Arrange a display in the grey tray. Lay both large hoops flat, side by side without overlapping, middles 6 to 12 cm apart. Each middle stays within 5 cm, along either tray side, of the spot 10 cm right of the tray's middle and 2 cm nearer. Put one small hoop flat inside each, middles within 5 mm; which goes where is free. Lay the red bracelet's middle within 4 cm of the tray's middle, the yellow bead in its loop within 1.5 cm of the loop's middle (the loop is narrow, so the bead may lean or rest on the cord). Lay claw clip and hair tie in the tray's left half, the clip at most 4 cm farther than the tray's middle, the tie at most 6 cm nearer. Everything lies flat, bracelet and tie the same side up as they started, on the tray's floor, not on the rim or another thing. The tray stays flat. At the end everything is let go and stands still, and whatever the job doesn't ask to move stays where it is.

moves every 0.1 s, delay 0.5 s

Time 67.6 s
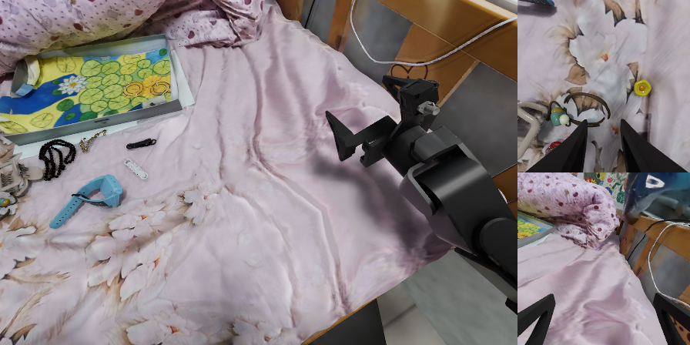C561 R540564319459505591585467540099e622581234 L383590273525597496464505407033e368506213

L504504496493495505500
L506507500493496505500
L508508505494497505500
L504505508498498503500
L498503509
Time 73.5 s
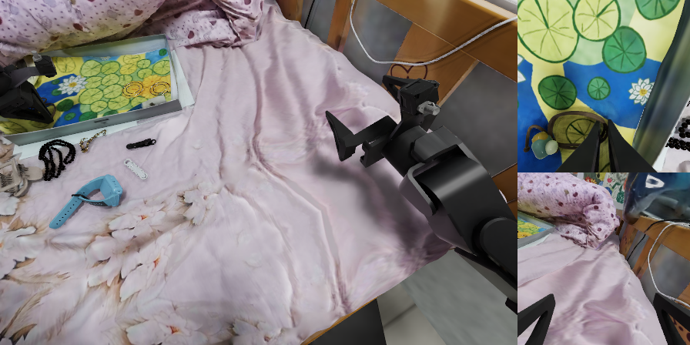C561 R540564319459505591585467540099e622581234 L386597335512599511549503413007e381509269

L500500500500500500513
L501500500500500500513
L501500500500500500509
hold
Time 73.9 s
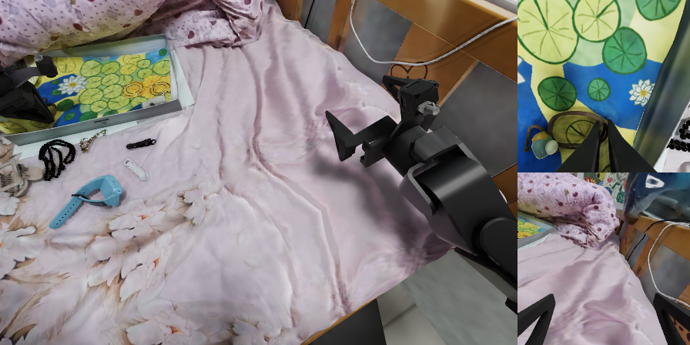C561 R540564319459505591585467540099e622581234 L387597336512599511549503413007e381509269

hold
hold
hold
L501498499
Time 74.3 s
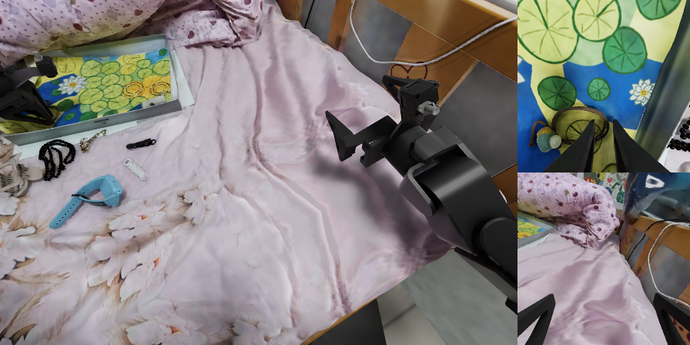C561 R540564319459505591585467540099e622581234 L386597336512599511549503413019e381509269

L501496500
L500487500
L500478501
L501465495501499500540
L500457486500498500540
L500468464498497501540
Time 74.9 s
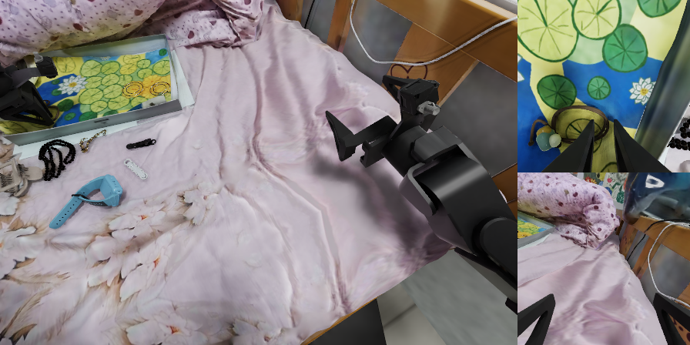C561 R540564319459505591585467540099e622581234 L386597335511599510549503413019e381509269

L503483448497497502532
L507496434495498502520
L511498435495498501507
L513500447496499500500
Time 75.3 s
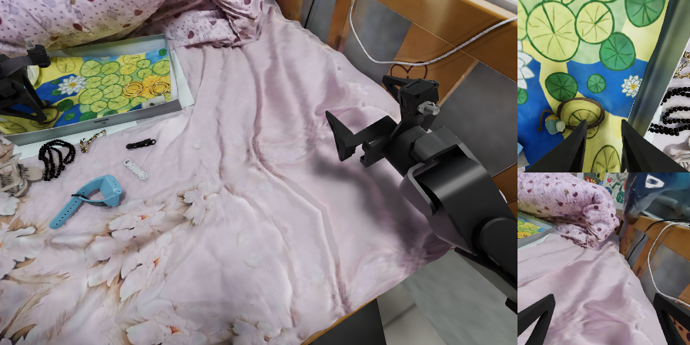C561 R540564319459505591585467540099e622581234 L387589334510599508550502414044e379506265

L512502457498500500500
L509505473
L506508484500500499500
L502505493
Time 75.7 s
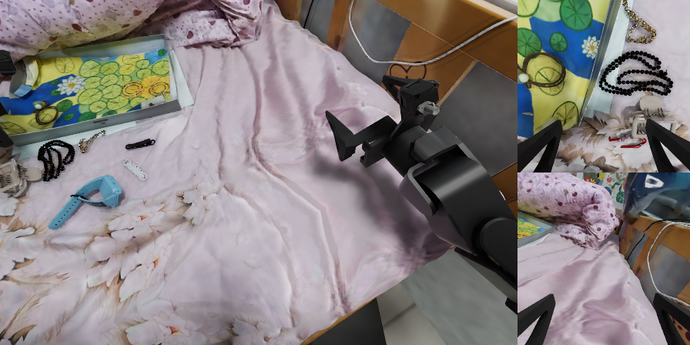C561 R540564319459505591585467540099e622581234 L385582314504600503557500418085e372503247

L501503495
L501502495
L500502495
L500502495
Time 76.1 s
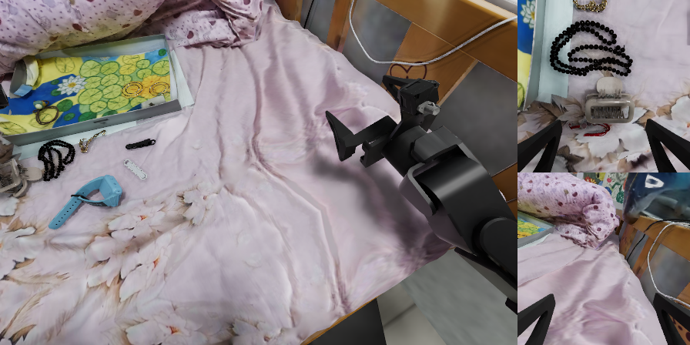C561 R540564319459505591585467540099e622581234 L388584300503600500558498418085e369505234

L500502495
L500501497
hold
hold
hold
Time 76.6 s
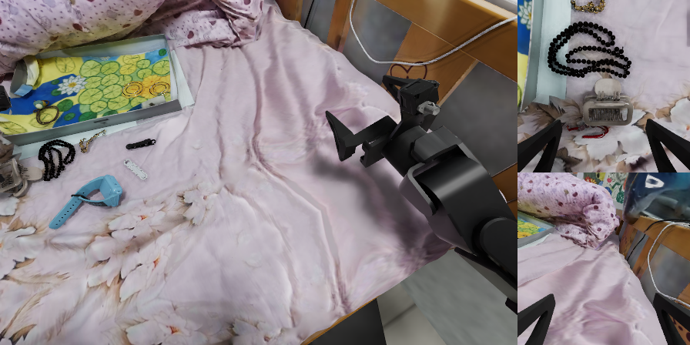C561 R540564319459505591585467540099e622581234 L388584300503600500558498418085e369505233

L500504499501500499500
L500509499
L499516497501501498500
L500522496501501497500
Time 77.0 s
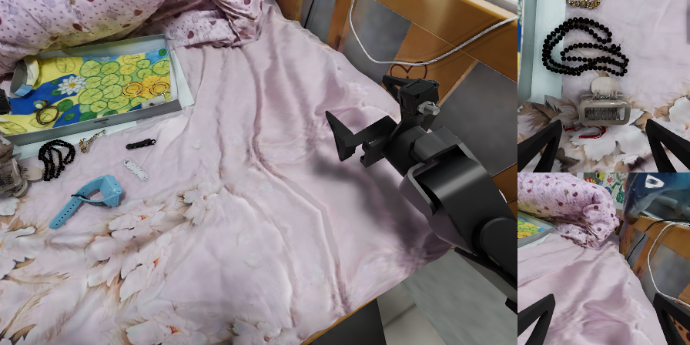C561 R540564319459505591585467540099e622581234 L388585299503600499558497418085e368505233

L499523495
L498520497
L497515499
L498511501
L498507502
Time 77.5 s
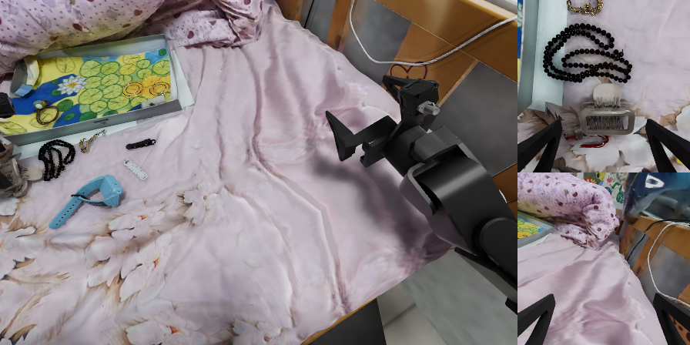C561 R540564319459505591585467540099e622581234 L389588300505600503557500418085e368506233

L497504502
L497503502499500500467
L497503503499500500467
L497503502499500501481
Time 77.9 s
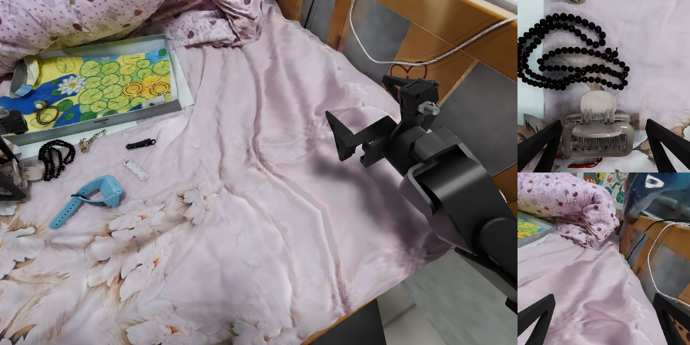C561 R540564319459505591585467540099e622581234 L390595297508600503557498418085e369506234

L497503502499500501491e500504502
L498503501499500501491
L498505498499499500491
L498499499
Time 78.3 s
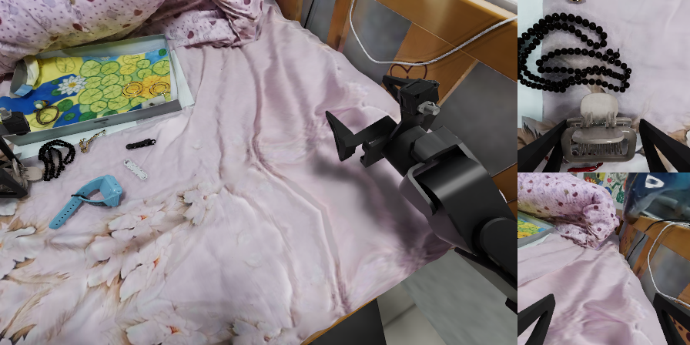C561 R540564319459505591585467540099e622581234 L390596297509600503557498418066e369506235

L497495499
L499489501
L499483502
L499482503
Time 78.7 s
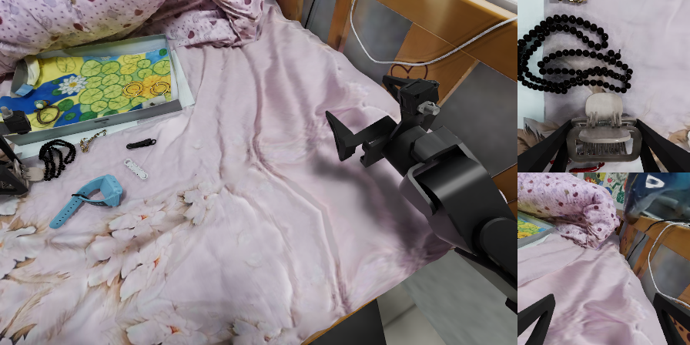C561 R540564319459505591585467540099e622581234 L390596298509600503556498417061e369507235

L500480507503500499490
L502486506
L501491506503500499490
L501493504
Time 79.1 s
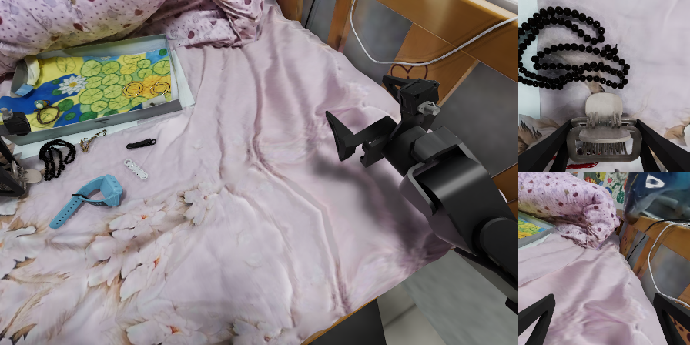C561 R540564319459505591585467540099e622581234 L389595296507600500556496418061e368507235

L501493504
L502493505
L502493505
L502495503
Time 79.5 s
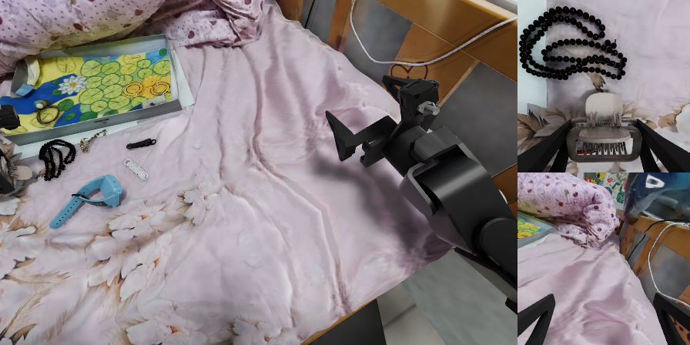C561 R540564319459505591585467540099e622581234 L388592296507600499557496418061e368507233

L501498501
hold
hold
hold
hold
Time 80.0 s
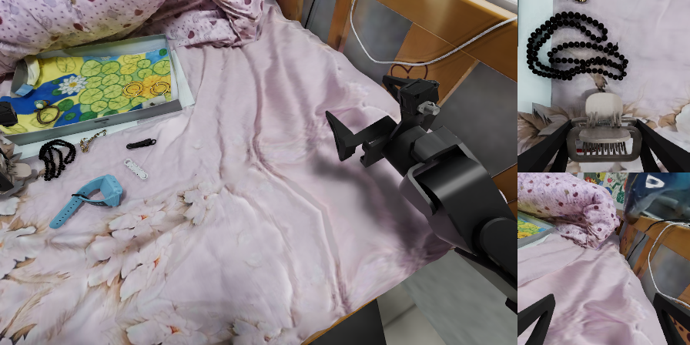C561 R540564319459505591585467540099e622581234 L389591297507600501557496418061e368507233

L500491502
L500483503
L502480522502501501490
L505482536501502502490
L508490557500503503490
L508496570501503503490
L506500572500502503490
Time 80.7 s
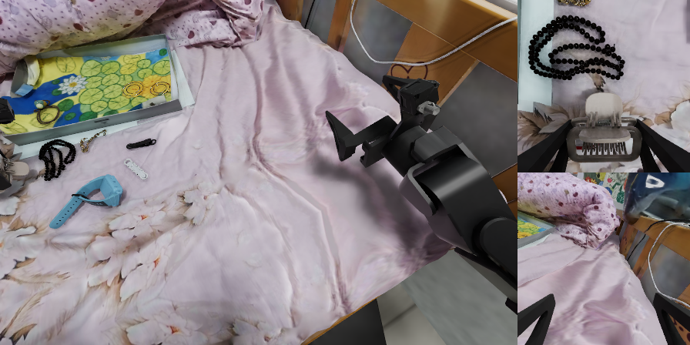C561 R540564319459505591585467540099e622581234 L389588298508600501557496418061e368506233

L504503569500501503490
L501513559500500503490
L499525548499500503490
L495538527498499503490
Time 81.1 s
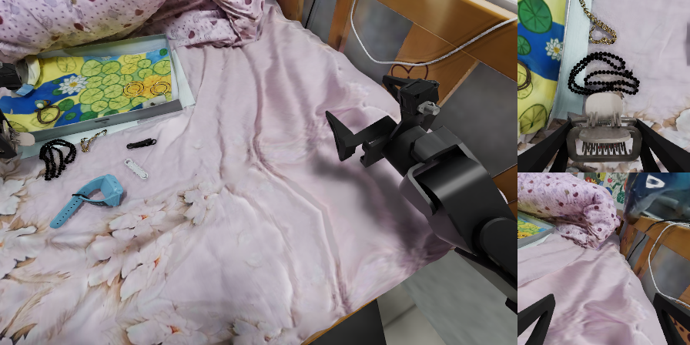C561 R540564319459505591585467540099e622581234 L392582309507600501554497416061e370505241

L494543514498497502490
L495536502497498501490
L494528499498498502490
L498515501
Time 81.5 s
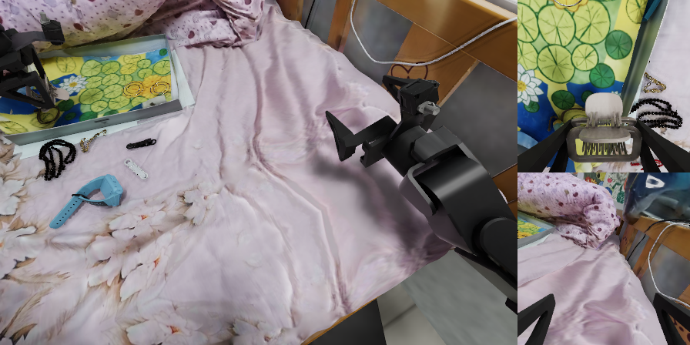C561 R540564319459505591585467540099e622581234 L398582338505600503548500412061e381505269

L499510499
L499508499
L499508499
L499508499
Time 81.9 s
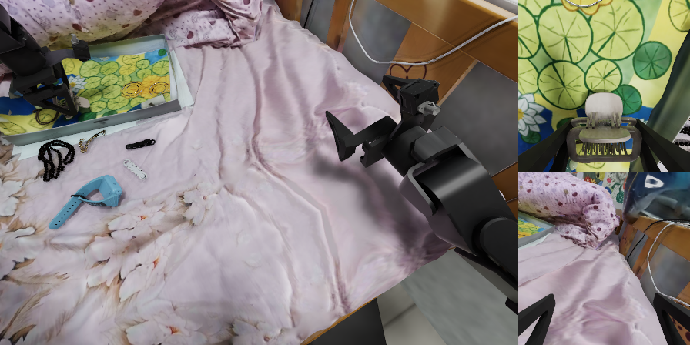C561 R540564319459505591585467540099e622581234 L398594344504600503548500412061e387510278

L499508499
L499506500
L499503500
L499502500
L500502499
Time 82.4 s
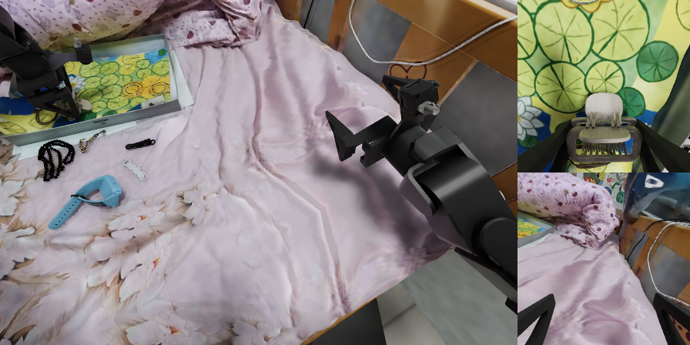C561 R540564319459505591585467540099e622581234 L398595344504600503549500413061e387511279

L500502499
L500502499499500500515
L500502499499500500515
L500501499499500500511
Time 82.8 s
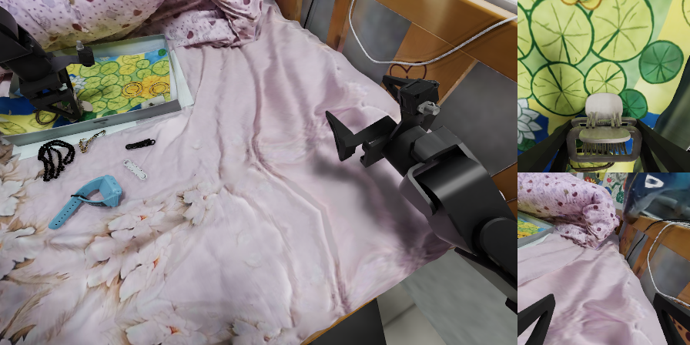C561 R540564319459505591585467540099e622581234 L397597344504600502549500413061e388512279

L500498500
L500498501
L500497501
L500497501
L500490501
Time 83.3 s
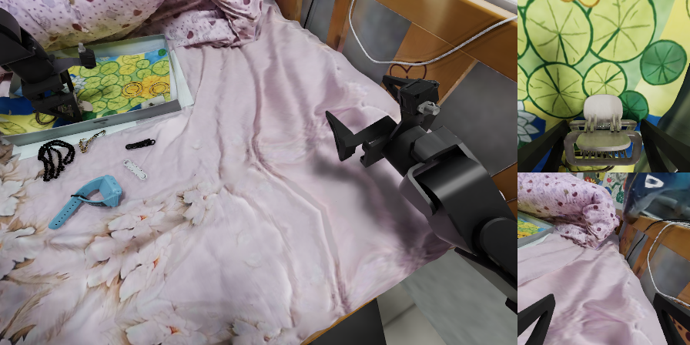C561 R540564319459505591585467540099e622581234 L397598344504600501549499413074e388512280

L500482501
L497466497501499500509
L494457492501499500509
L484466473500499500505
L478481457497498500500
L474494442495497500500
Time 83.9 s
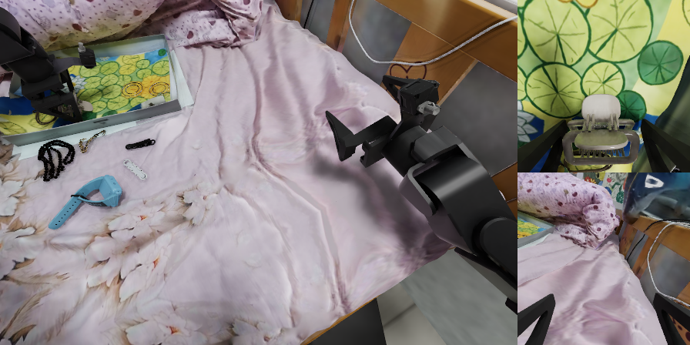C561 R540564319459505591585467540099e622581234 L398596344504600500549498413075e387511279

L473498440496497501500
L475499439496498500500
L475499439496498500500
L478504445497497500500
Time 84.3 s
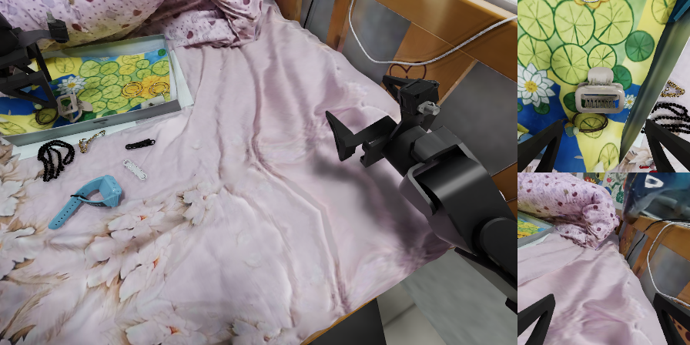C561 R540564319459505591585467540099e622581234 L394583339503600500552499415083e383506271

L480509449498497499500
L489520463
L495529475498500500500
L502528484496501500500
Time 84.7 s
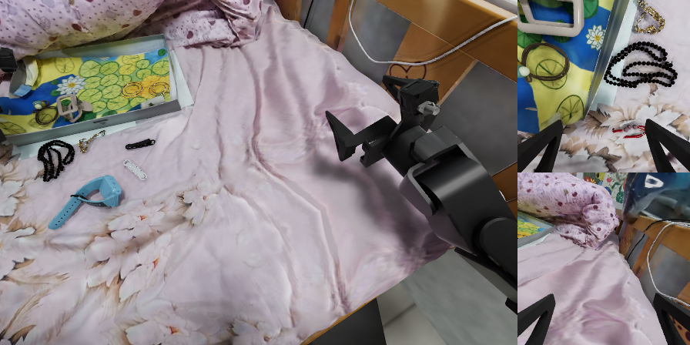C561 R540564319459505591585467540099e622581234 L381582316502600494557494418083e373505251

L503522489497501500500
L504512495
L504506495
L504503496
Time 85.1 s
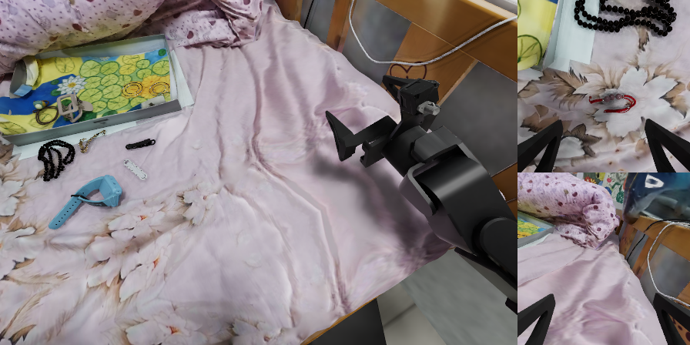C561 R540564319459505591585467541099e622581234 L372586300502600494561494421083e369506237

L504503496
L504503496
L504503496
L503503497
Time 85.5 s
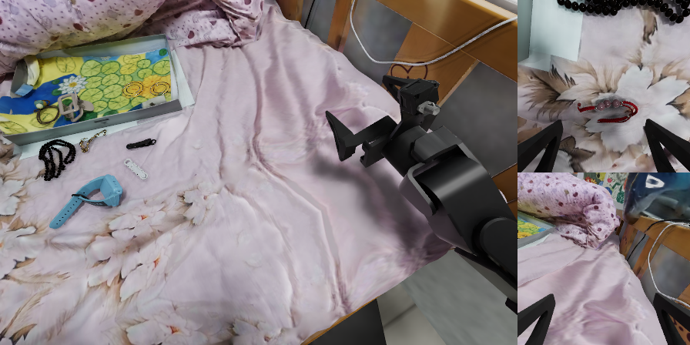C561 R540564319459505591585467540099e622581234 L372592297502600492561492421083e369507238

L502502498
hold
hold
hold
hold
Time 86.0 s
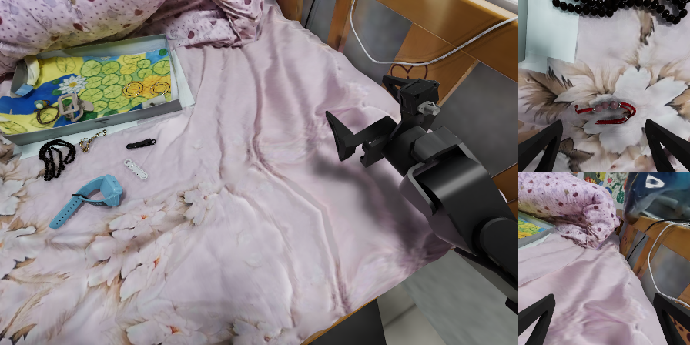C561 R540564319459505591585467540099e622581234 L372593297502600491560492421083e369507238

L500503499
L500506498
L501506498
L501505499
L501505501
L501505500
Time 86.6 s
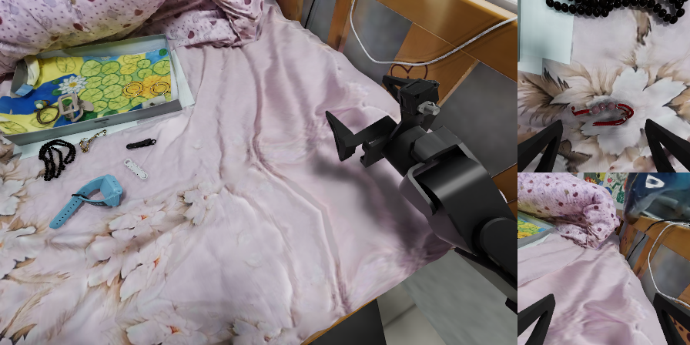C561 R540564319459505591585467540099e622581234 L373593297502600491560491420083e369507238

L500505500
L499505500
L500505500
L500500500
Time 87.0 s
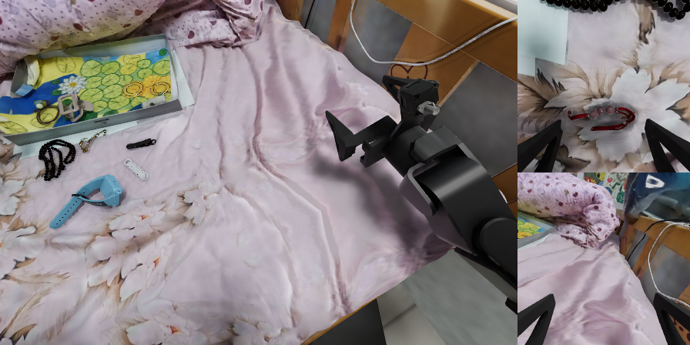C561 R540564319459505591585467540099e622581234 L373596296502600491560491420083e369507238

hold
hold
hold
L500502500
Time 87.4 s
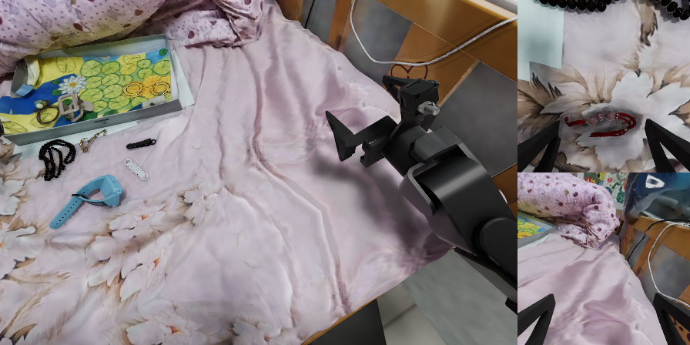C561 R540564319459505591585467540099e622581234 L373597296502600491560491420083e369507239

L500504500
L500504500500500500473
L500504499500500500473
L500503497499501499486
L500503497499500500490
L500503497499500500490
L501503496499501499491
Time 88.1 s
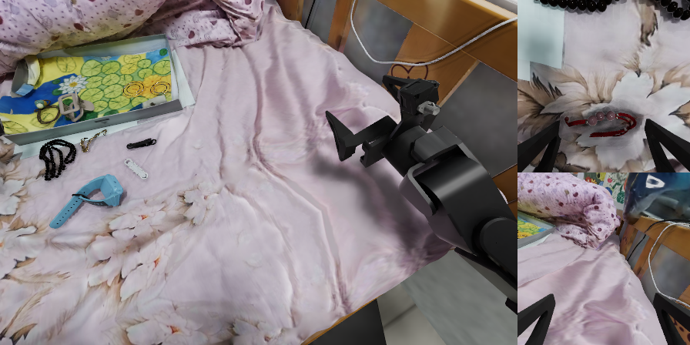C561 R540564319459505591585467540099e622581234 L373597296502600492560492420077e369507239

L500499496
L500495497
L499488498
L499482501
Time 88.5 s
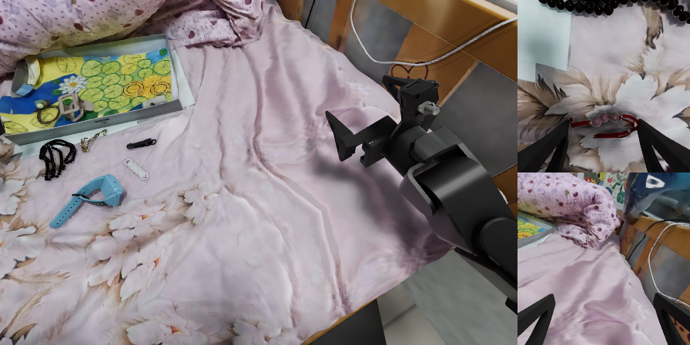C561 R540564319459505591585467540099e622581234 L373597297502600493560493420067e369507239

L499479504503499500490
L498478504503498500490
L499485504503499499490
L499490506504499499490
L498492505503499500490
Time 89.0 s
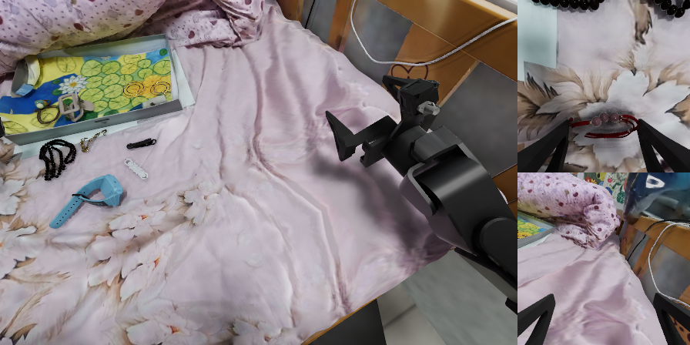C561 R540564319459505591585467540099e622581234 L374596295502599489559490420067e369507239

L498492505503499500490
L499492505504499499490
L499492505503499499490
L498494503
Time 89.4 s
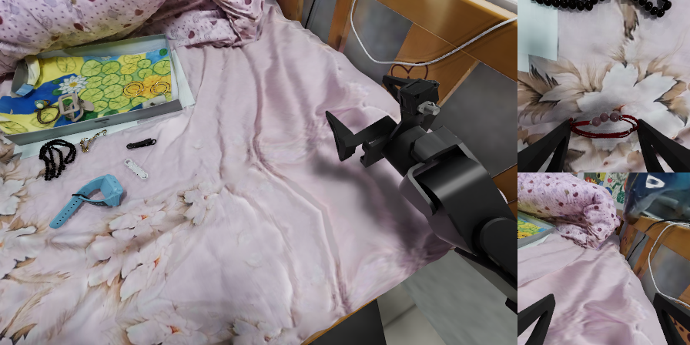C561 R540564319459505591585467540099e622581234 L374592294501599487559489420067e369507237

L499497502
L498498501
L498499501
hold
hold
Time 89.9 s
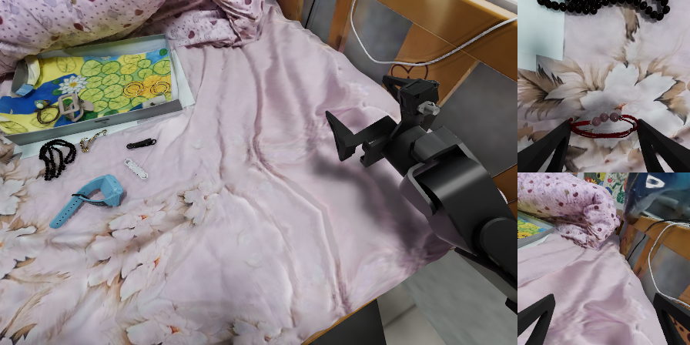C561 R540564319459505591585467540099e622581234 L374591295502599489559490420067e369506236

L501491502
L501482503
L508479519502502500490
L516481531502502500490
L527489549502504500490
L532495562503505500490
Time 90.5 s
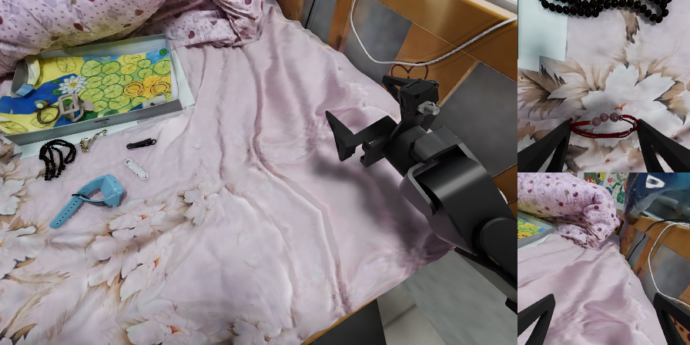C561 R540564319459505591585467540099e622581234 L374590295502599489560490420067e369506236

L532500564502504499490
L530503561501503500490
L527506559500502501490
L529507558499502500490
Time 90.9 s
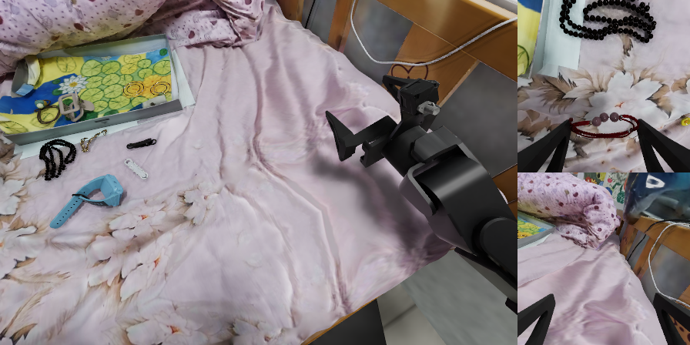C561 R540564319459505591585467540099e622581234 L378583302503600491559491420067e370505240

L529506559500502500490
L527507560501502500490
L523517550
L518526542500499501490
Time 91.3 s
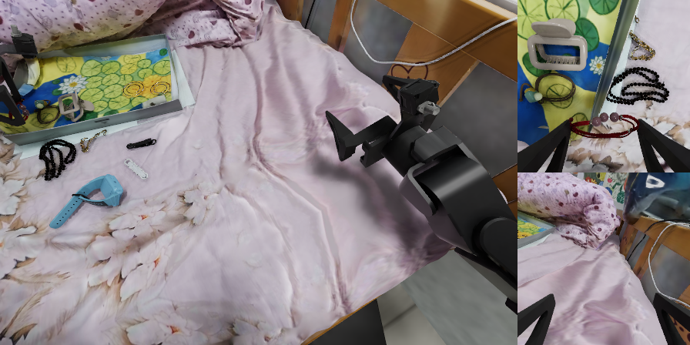C561 R540564319459505591585467540099e622581234 L391580328504600495553494416067e378504263

L508539522
L502544510499498502490
L499537499
L499528497
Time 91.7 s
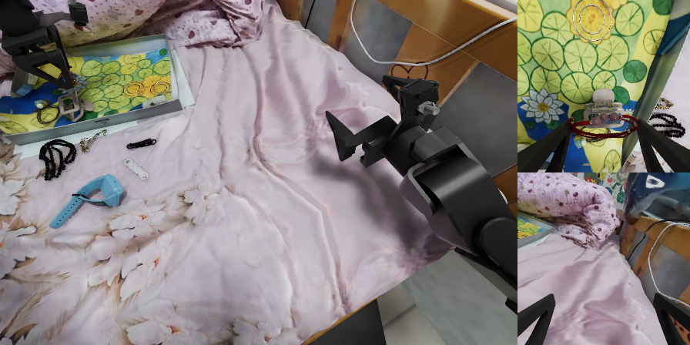C561 R540564319459505591585467540099e622581234 L403580348506600496548494413067e392504283

L501516499
L504511498
L503509498
L503509497
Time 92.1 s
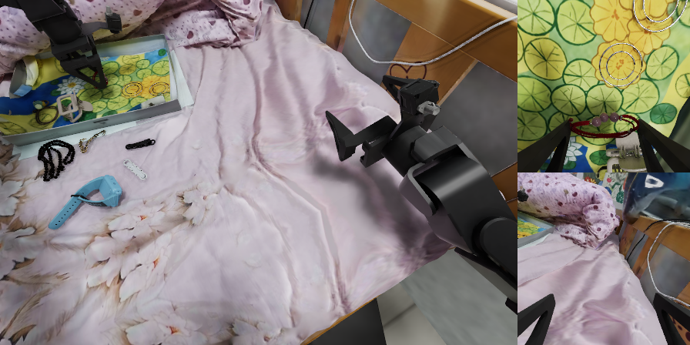C561 R540564319459505591585467540099e622581234 L410590361506600499548496412067e405512296

L503509497
L503509497
L503507498
L503504499
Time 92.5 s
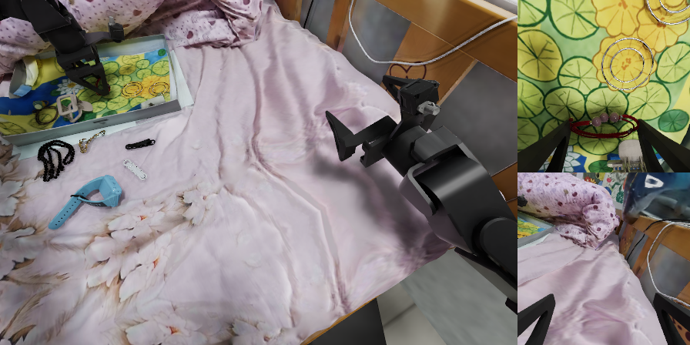C561 R540564319459505591585467540099e622581234 L409595361506600498549496413067e406515297

hold
hold
hold
hold
hold
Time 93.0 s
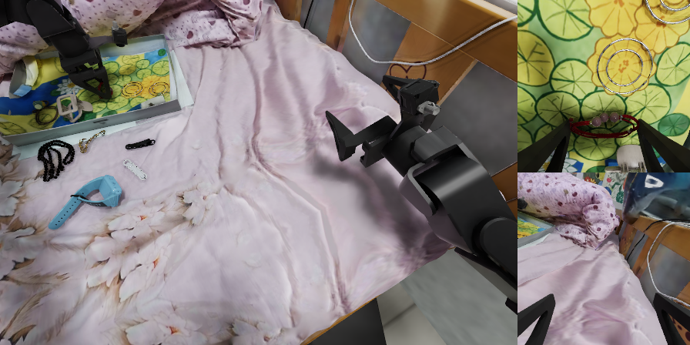C561 R540564319459505591585467540099e622581234 L410597360505600497549495413067e407516297

L499500499500500500521
L499500500500500500521
L500500500500500500514
hold
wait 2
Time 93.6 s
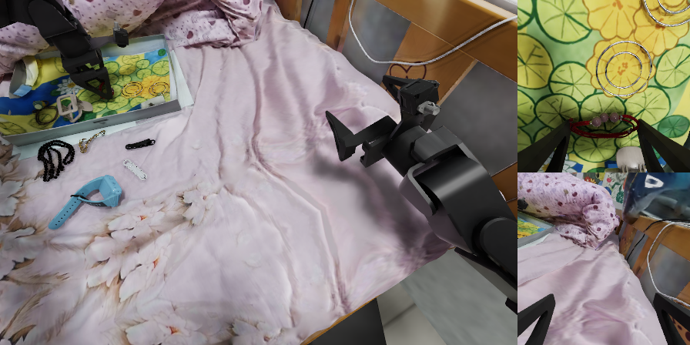C561 R540564319459505591585467540099e622581234 L410597360505600497548495413067e407516297

hold
L500491500
L500482500
L499466494501498499460
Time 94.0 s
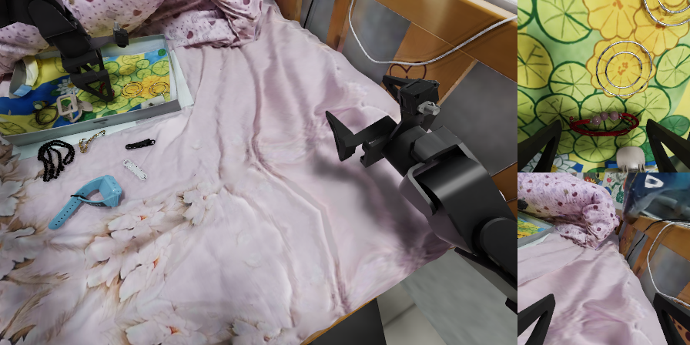C561 R540564319459505591585467540099e622581234 L410597360505600497548495413086e407516297

L496452488502497500460
L491461466502497500465
L492478449502497500486
L493493431499498499500
L494498428499498500500
L495496429501498500500
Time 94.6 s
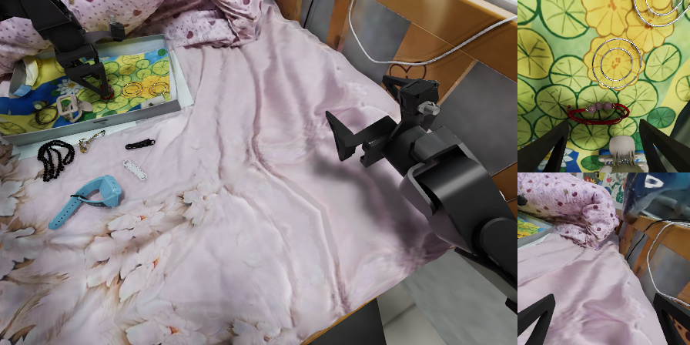C561 R540564319459505591585467540099e622581234 L409591358505600496552494415061e402513293

L496496429501497499500
L494497429500496500500
L494497430500496500500
L494497431501496500500
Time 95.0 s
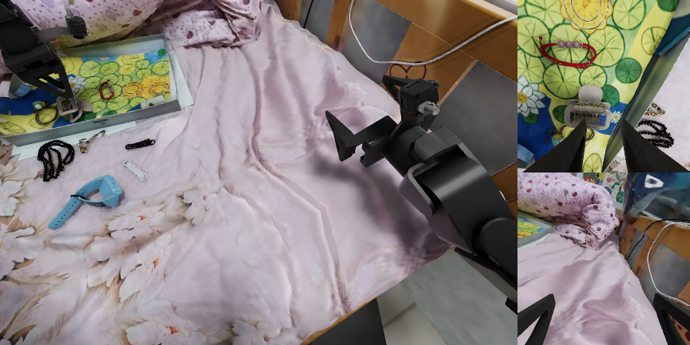C561 R540564319459505591585467540099e622581234 L402583339504600499561496421035e384505272

L493497431501495500500
L493497431501495500500
L492497433501495500500
L493500437502494499500
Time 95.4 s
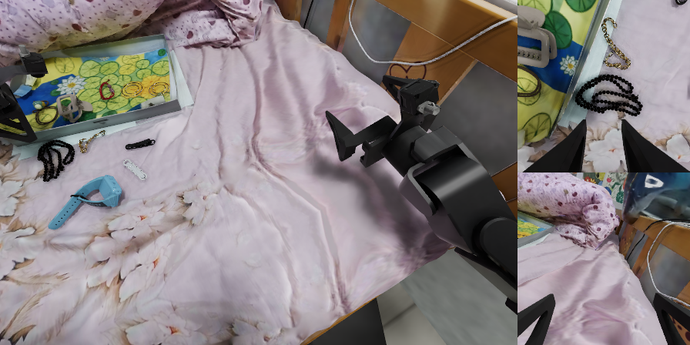C561 R540564319459505591585467540099e622581234 L397583315502600499567498426035e372505248

L492502442502494500500
L497514457501496500500
L500525473
L505526485e499493503
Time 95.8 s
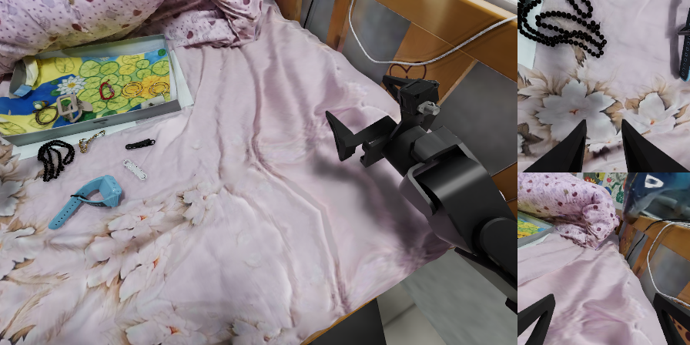C561 R540564319459505591585467540099e622581234 L390583283500600499574499433035e368507215

L504521490e498491509
L502511494
L503504500
L503502500
